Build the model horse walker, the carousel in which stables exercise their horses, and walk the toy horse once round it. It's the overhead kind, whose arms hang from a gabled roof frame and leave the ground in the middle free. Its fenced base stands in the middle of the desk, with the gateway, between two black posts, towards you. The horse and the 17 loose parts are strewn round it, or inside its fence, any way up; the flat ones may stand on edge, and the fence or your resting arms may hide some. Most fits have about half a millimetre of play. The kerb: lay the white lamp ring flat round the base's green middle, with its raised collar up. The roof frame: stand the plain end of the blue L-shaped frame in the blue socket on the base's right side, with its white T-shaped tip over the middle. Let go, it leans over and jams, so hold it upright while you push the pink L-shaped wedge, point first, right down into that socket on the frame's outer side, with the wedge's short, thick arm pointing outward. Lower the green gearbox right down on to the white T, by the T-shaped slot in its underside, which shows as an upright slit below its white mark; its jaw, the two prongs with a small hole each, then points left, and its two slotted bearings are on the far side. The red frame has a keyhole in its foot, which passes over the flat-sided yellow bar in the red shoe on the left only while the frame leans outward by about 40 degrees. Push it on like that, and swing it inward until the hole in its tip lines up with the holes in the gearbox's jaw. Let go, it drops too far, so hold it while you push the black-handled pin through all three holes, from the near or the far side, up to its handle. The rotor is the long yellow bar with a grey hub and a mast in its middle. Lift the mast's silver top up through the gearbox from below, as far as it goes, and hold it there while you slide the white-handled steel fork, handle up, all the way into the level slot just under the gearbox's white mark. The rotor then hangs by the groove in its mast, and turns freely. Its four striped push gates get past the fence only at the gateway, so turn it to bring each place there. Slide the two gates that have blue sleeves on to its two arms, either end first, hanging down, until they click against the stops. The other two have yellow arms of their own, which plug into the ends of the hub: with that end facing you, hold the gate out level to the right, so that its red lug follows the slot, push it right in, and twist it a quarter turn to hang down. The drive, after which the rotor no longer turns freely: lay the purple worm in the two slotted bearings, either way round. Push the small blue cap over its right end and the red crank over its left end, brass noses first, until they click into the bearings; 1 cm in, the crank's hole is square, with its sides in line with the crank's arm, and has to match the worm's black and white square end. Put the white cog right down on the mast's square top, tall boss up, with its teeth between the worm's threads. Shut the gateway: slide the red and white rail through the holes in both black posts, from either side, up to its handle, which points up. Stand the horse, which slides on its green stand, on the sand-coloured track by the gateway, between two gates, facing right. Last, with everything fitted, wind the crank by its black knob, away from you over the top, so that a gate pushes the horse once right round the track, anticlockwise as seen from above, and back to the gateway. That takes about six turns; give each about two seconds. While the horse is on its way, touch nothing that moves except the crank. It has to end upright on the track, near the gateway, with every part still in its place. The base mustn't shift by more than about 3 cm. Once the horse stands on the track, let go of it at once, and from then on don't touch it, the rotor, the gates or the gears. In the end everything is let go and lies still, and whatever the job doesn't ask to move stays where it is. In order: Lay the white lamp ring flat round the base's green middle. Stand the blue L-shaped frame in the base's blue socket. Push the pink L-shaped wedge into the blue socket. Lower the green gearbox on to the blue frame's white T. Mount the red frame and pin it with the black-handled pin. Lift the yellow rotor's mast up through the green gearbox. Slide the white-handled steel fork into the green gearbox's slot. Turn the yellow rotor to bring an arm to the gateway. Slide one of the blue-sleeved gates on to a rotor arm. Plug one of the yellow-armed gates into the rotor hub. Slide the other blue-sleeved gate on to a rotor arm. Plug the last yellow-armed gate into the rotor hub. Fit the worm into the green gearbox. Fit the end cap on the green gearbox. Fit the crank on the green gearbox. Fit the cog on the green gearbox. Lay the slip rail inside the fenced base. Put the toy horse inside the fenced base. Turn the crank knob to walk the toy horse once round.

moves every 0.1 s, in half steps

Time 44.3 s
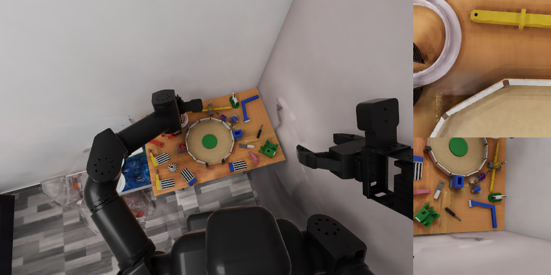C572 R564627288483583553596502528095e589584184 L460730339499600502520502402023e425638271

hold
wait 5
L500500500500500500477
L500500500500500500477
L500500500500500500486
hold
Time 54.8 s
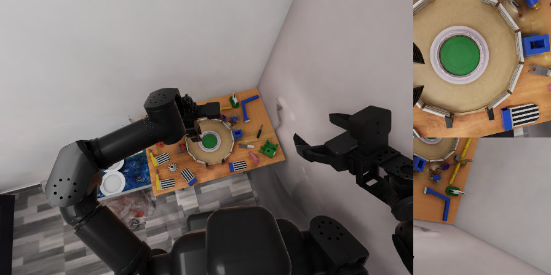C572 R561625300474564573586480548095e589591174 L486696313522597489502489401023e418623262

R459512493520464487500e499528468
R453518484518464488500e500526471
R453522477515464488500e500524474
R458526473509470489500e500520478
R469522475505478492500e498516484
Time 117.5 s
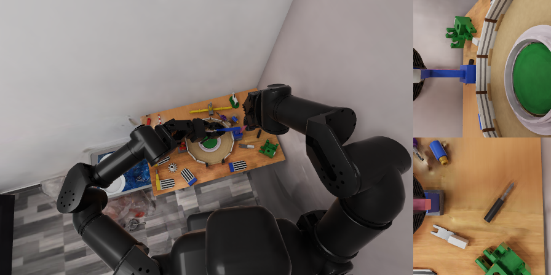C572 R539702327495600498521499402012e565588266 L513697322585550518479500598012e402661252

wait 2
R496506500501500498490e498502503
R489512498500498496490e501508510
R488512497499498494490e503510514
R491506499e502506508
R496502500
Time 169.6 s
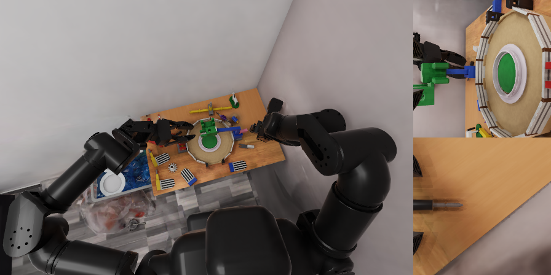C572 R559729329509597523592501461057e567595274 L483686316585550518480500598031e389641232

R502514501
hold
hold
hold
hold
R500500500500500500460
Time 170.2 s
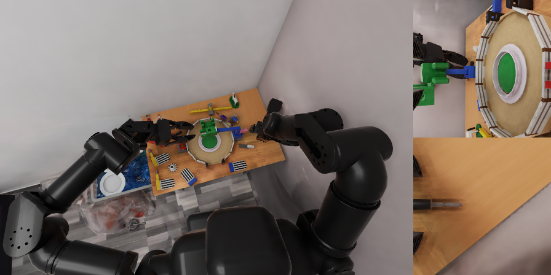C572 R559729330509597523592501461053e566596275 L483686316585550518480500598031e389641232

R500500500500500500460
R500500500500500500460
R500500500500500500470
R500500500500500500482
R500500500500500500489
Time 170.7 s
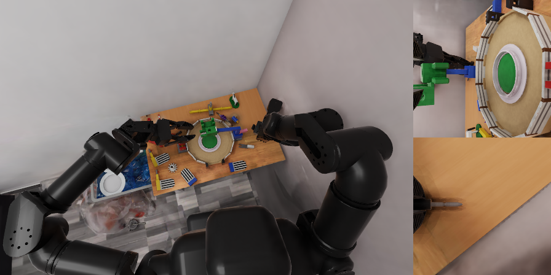C572 R559729330509597523592501461012e566596275 L483686316585550518480500598031e389641232

R500500500500500500489
R500500500500500500489
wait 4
L502498497499500497500e499500497
L510494488495500492500e499502494
L522488474493502486500e497502493
L533482464490502479500e497502491
L539474458485502471500e496504488
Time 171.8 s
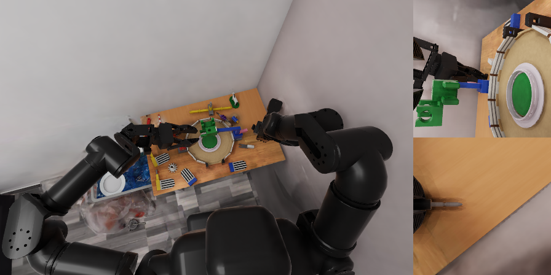C572 R559729330509597523592501461012e566596275 L488682311591539514481509598031e388641230

L541464455481502466500e494504487
L538456456478498460500e494504484
L532444461476496456500e493506481
L523440472474492452500e492508478
L511432486472486448500e492508478
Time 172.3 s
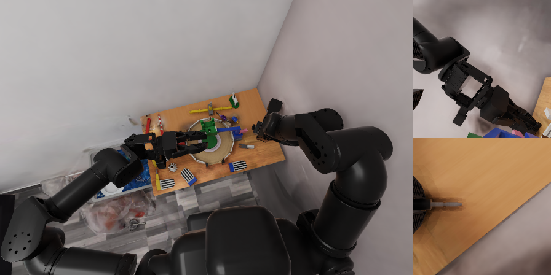C572 R559729330509597523592501461012e566596275 L496667302599502514486537592031e387643226

L494436501467482448500e492508476
L479442518467476448500e492510476
L463452531466472449500e493510474
L447470542463468450500e495510475
L433488552463464455500e495512475
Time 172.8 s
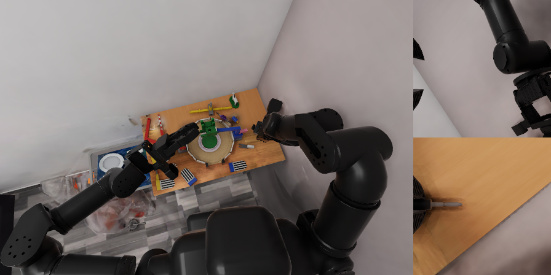C572 R559729330509597523592501461012e566596275 L488654309585467540491567574031e385645220

L424510551461464458500e495512475
L418528549461462461500e496512476
L417548544462462466500e495512478
L418562535461464472500e497510479
L424572525463468476500e497510479
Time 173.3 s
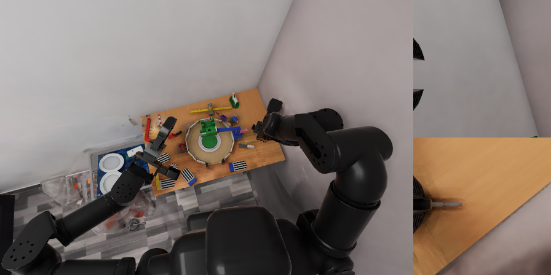C572 R559729330509597523592501461012e566596275 L465663323551465578497591542031e384648214

L434572514468472479500e498510482
L445570505470476483500e498508484
L456560498474480488500e499506487
L471544498483486494500e499504490
L485526497491494496500e500502496
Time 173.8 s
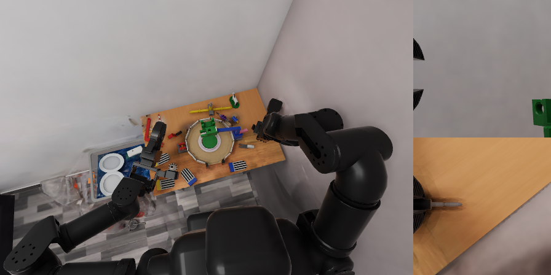C572 R559729330509597523592501461012e566596275 L451680324529481594503598518031e383650211

L494512498e499500497
hold
hold
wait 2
L496502502e501498503
L488506507498496499500e500498504
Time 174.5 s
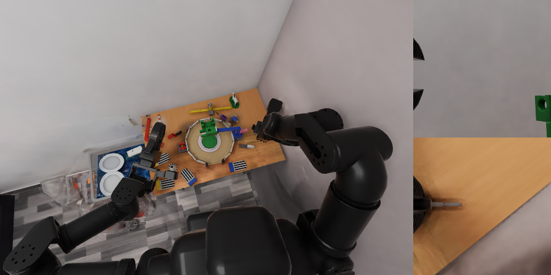C572 R559729330509597523592501461012e566596275 L450681325528483594504598517031e383650210

L480512513496492500500e500496507
L470516521493490500500e501494510
L458522528488488500500e501492510
L446526532488484500500e502492511
L438528534487482499500e502492516
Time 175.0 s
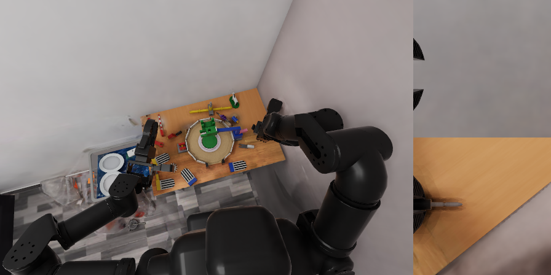C572 R559729330509597523592501461012e566596275 L439687331516492598504600508031e384649213

L428534534485478497500e502490516
L420534536485476497500e502490518
L414536533483474496500e503488521
L408538531482472495500e503488521
L406536527481470493500e505488522
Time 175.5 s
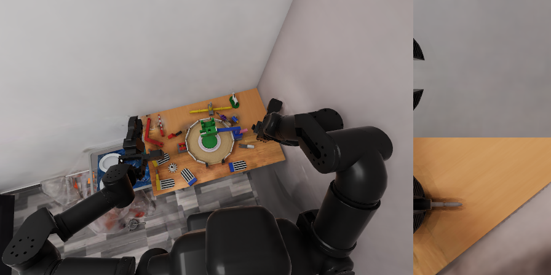C572 R559729330509597523592501461012e566596275 L416698338491509599510599492031e384646217

L404536524479468491500e506486523
L405536517479468491500e505486525
L409534512480468490500e507486526
L414536504481466485500e507486526
L422532499480466483500e507488526
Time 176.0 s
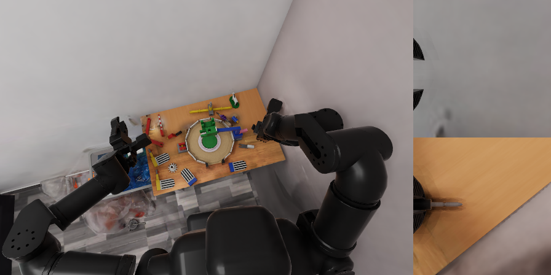C572 R559729330509597523592501461012e566596275 L391710340464531588527594478031e386643223

L431530493480466483500e509488527
L441530488480466480500e510486528
L455528485481468478500e510488528
L469526485483468475500e510488528
L485526483482470472500e512488529
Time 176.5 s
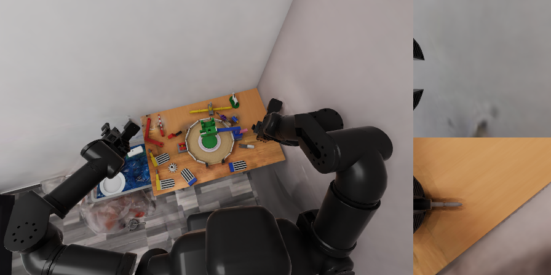C572 R559729330509597523592501461012e566596275 L379719335450556566555579474031e388640229

L498522482482472472500e511490526
L511518483483472470500e511490526
L527516484485474469500e513490528
L539510487487478468500e513490525
L547506490487480468500e512490522
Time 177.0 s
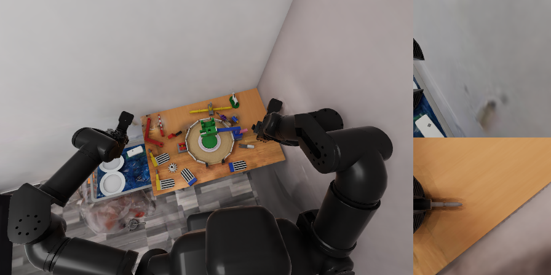C572 R559729330509597523592501461012e566596275 L384724329456577546579558480031e391637235

L556502494488482466500e514492523
L564498496488484466500e512492522
L569494497490486467500e513492520
L571488501492488468500e511494519
L568484501492490471500e511494516
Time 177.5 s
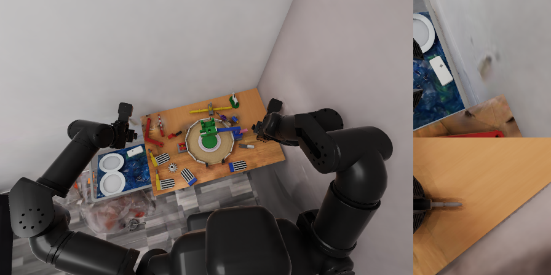C572 R559729330509597523592501461012e566596275 L403724327479593530596525490031e394635240

L566482505494492472500e511494516
L562482504495494475500e510496514
L554480504495496478500e509498513
L547482504496498481500e507498512
L540484504497498486500e506498509
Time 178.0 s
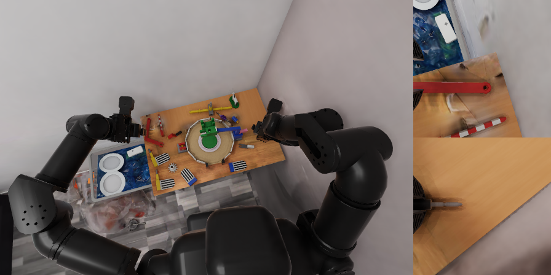C572 R559729330509597523592501461012e566596275 L416719327497597526600505494031e396634243

L529488502498498492500e505498508
L518494502499500494500e504498505
L506498502e502498504
hold
hold
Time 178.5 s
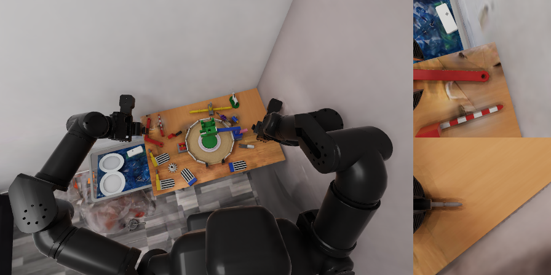C572 R559729330509597523592501461012e566596275 L420718328501597525600500495031e397635244

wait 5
L501528510e505510510
L502578523e513530528
L503594521e515536531
L502556504e508522517
L500514500
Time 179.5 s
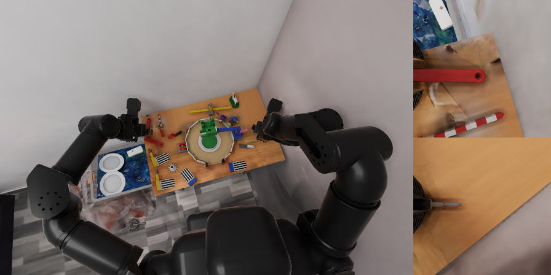C572 R559729330509597523592501461012e566596275 L421731331501597524600500494031e399639248

hold
hold
hold
L502500501500500500469
L500502500500500500469
L500500500500500500479
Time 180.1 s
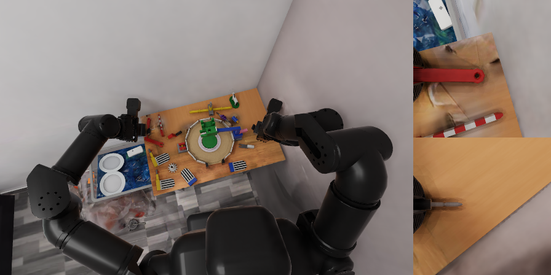C572 R559729330509597523592501461012e567595274 L421731332501597525600500494014e399639248

L500500500500500500487
L500500500500500500487
L500500500500500500487
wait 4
R498488496e503492492
R484458487501498506490e508470469
R469418475501496513490e515442436
R458388461504492517490e522426407
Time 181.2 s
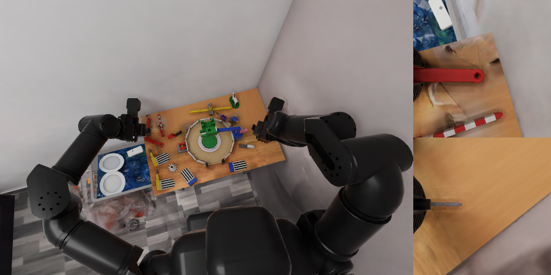C572 R555719325503597523593506463012e568589266 L421731332501597525600500494014e399639248

R454374446505490518490e525422383
R451374428505490518490e528430368
R456386421505488518490e530444365
R463406421505488515490e528462375
R473430435503490509490e522478400
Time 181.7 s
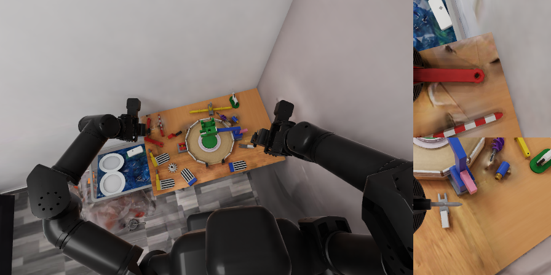C572 R544692307487596525594520472012e575574237 L421731332501597525600500494015e399639248

R484458459503494507490e512490437
R494482484e506496473
R499496494
hold
hold
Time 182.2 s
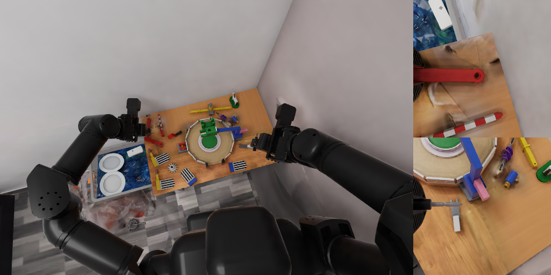C572 R543688303485595526594522474012e576573230 L421731332501597525600500494015e399639248

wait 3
R483500504501496503490e497500505
R441498507503486514490e490502515
R385494504504474527490e482504529
R345490493505466537490e475506539
R320482477503460543490e473508545
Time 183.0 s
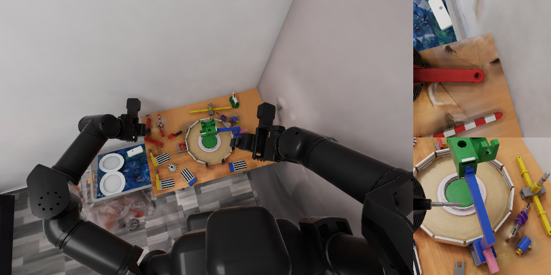C572 R521686304462589525591541490012e573574234 L421731332501597525600500494015e399639248

R319476459500460545490e472510546
R336470449496464543490e473512542
R373470446496472536490e479510532
R424480463498482522490e487506520
R472494484498492506490e493504510
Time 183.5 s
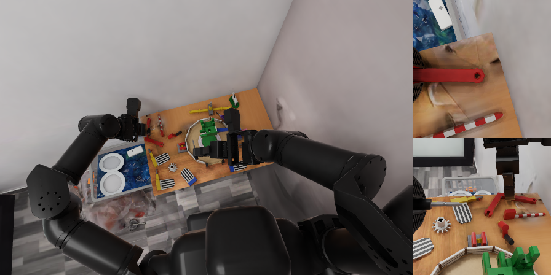C572 R484678293429570509571570513012e568576243 L421731332501597525600500494015e399639248

R494500498
hold
hold
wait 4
L500480500
L500462500
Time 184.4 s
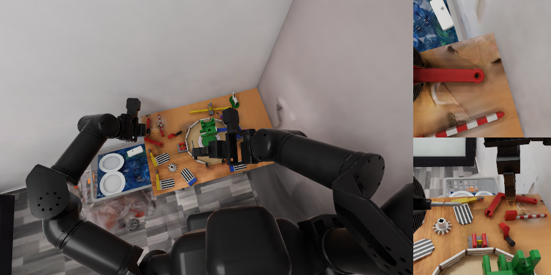C572 R484678293429570508571570513012e568576243 L421729331501597524600500494015e398639247

L507446500511502505490
L512444493521502509490
L524456485528506508490
L528468482532508509490
L531476477532508509490
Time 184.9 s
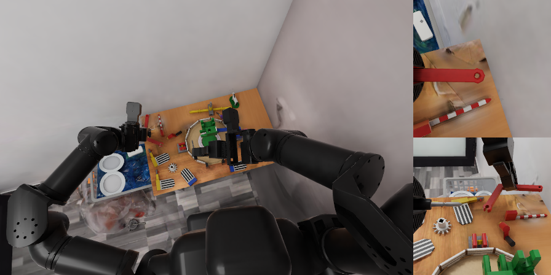C572 R484678293429570508571570513012e568576243 L423718329493589545599511493015e391639234

L531474477531506511490
L531474477531508511490
L533476478531508511490
L530478476531506511490
L531480475530508510490
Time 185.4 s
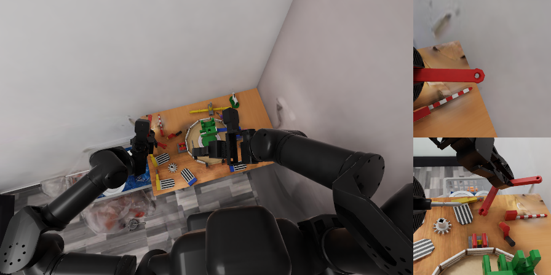C572 R484678293429570508571570513012e568576243 L429711326487572568597524493015e385644221

L530482472530506510490
L531482475531506511490
L532484473530508510490
L529484474530506510490
L527484472530506510490
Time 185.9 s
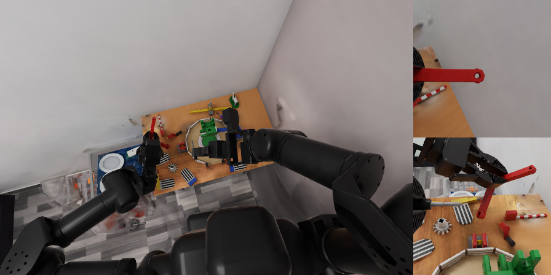C572 R484678293429570508571570513012e568576243 L435703321485543589593538498014e384651212

L530486472527506510490
L527486472527506510490
L528486475530506510490
L525488473530504510490
L529490474527506510490
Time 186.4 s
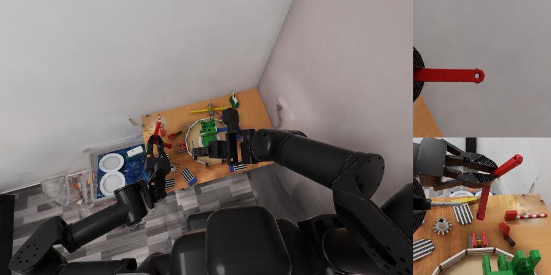C572 R484678293429570508571570513012e568576243 L441696316486513598588547507014e384655211

L528488475527508510490
L527486477528506511490
L524488477528504511490
L526486479527506510490
L516498486515504507490
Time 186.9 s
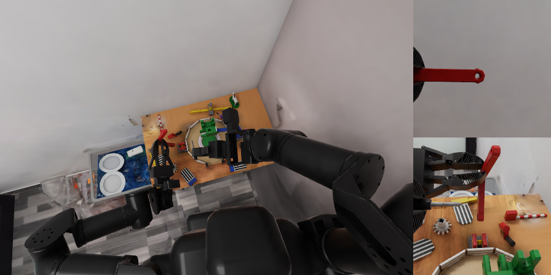C572 R484678293429570508571570513012e568576243 L447690311490486599583553516014e385658216

L510506495505502503490
L508504498
L508504498503502499490e502512501
L507504497504502500490e501514498
L505504496
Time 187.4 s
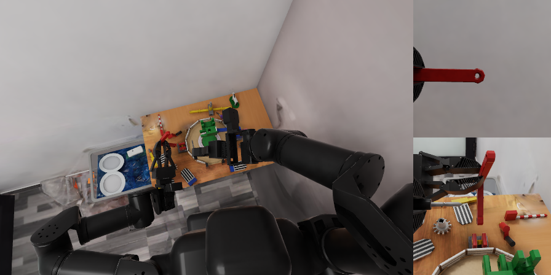C572 R484678293429570508571570513012e568576243 L449691310492482598583554517014e385660218

L507502497503500502490
L510500499
L508504498504502500490
L506502499
L503504499e500510493
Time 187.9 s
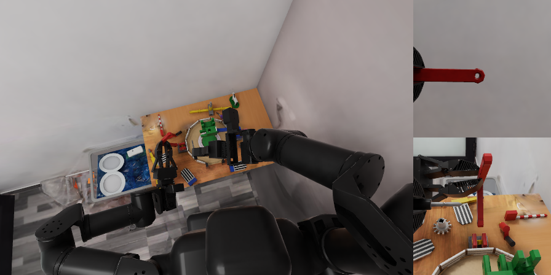C572 R484678293429570508571570513012e568576243 L451692310493479597582554518014e386662220

Le499510490
hold
hold
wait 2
L503502499
L503504499
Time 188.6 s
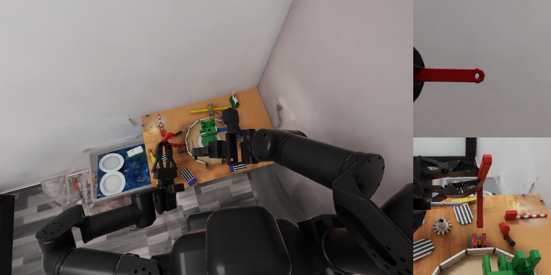C572 R484678293429570508571570513012e568576243 L451692309493479597582554518014e386663219

L504504500
L506506502
L504504500
L503504502497498501490e502514494
L503506502e502516494
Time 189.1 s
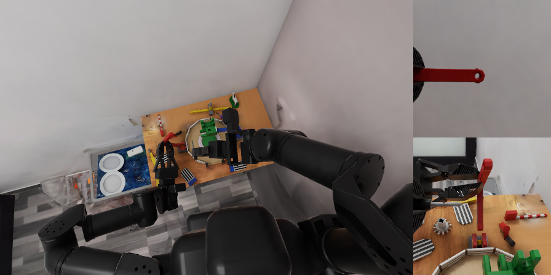C572 R484678293429570508571570513012e568576243 L452693310492479598582554518014e386664220

L504506498
L506508499
L504504500
L503504502
L503506502
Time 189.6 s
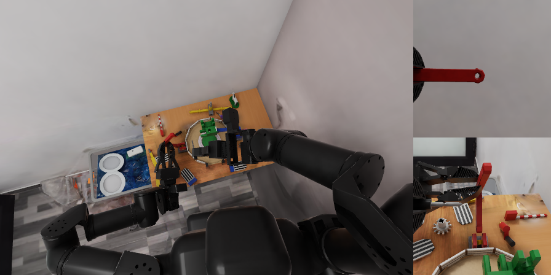C572 R484678293429570508571570513012e568576243 L453694310492480598582554518014e387666220

L506506502e502516497
L506506502e503516492
L502506501
L502506501
L504508500
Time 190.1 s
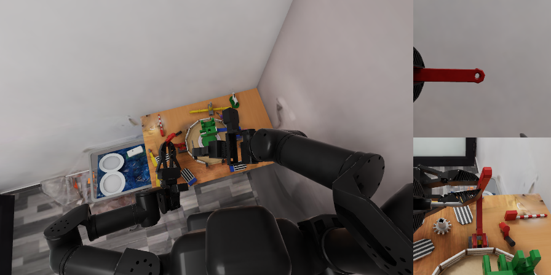C572 R484678293429570508571570513012e568576243 L453695310492480598582554518015e387668220

L506506502
L506506502
L504506500e503514492
L502504501e501512491
hold
